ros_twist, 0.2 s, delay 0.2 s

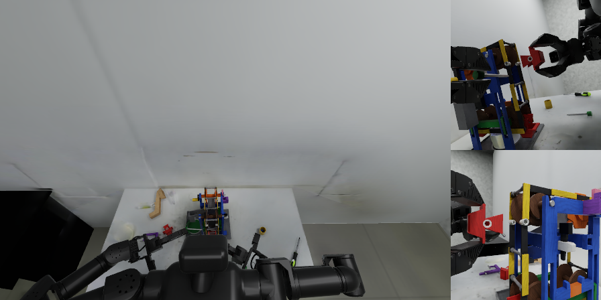R 207 -19 235, 46 89 0, 0 -1 -100, 60. L 260 124 215, 42 -91 -1, 22 11 -97, 15. Camera -91 -56 1232, 67 -3 -74, -2 -100 2

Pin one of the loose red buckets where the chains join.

right_twist: {linear: {x: -0.003, y: 0.005, z: 0.010}, angular: {x: 0.02, y: 0.00, z: 0.01}}
right_gripper: {position: 0.020}
left_twist: {linear: {x: 0.007, y: -0.008, z: 0.026}, angular: {x: -0.14, y: -0.15, z: 0.06}}
left_gripper: {position: 0.000}
